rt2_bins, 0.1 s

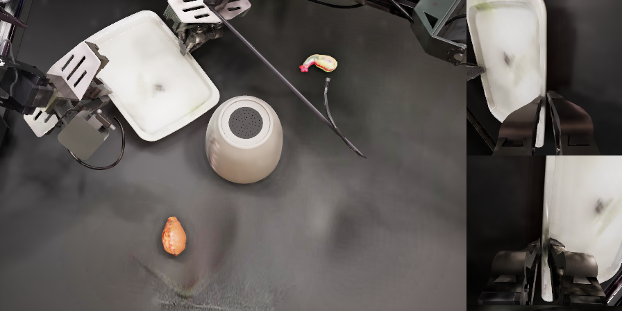R 221 114 22, -24 45 -86, -63 60 49, 6. L 113 224 42, 37 -31 -87, -63 61 -48, 5. Camera -167 -12 703, 29 3 -96, 13 -99 1

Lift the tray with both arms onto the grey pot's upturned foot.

0 127 127 140 128 128 127 255 127 127 141 128 128 128 255
